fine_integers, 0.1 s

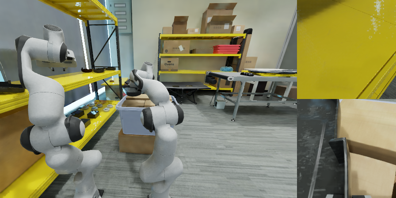R 532 -33 675, 42 35 -84, 40 -90 -18, 5. L 211 439 876, 46 49 -74, 69 -72 -5, 48. Camera -520 -225 943, 94 9 -32, 10 -100 0
53152,-3326,67467,-27212,-5095,-7164,466,21139,43851,87645,-24885,-9617,-9313,4777

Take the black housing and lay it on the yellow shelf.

50014,-3753,67570,-25660,-9163,-6230,0,23890,36909,86113,-27049,-5152,-10328,5071
